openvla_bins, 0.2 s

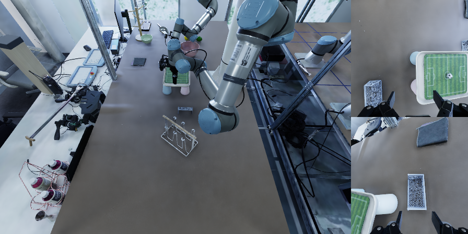R -54 -587 1553, -31 84 44, -6 -48 88, 66. L -1 -278 1183, 2 41 91, 5 -91 41, 88. Camera 1004, -1 -58 -81

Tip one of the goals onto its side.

126 135 133 125 127 129 194 128 128 128 128 128 128 255
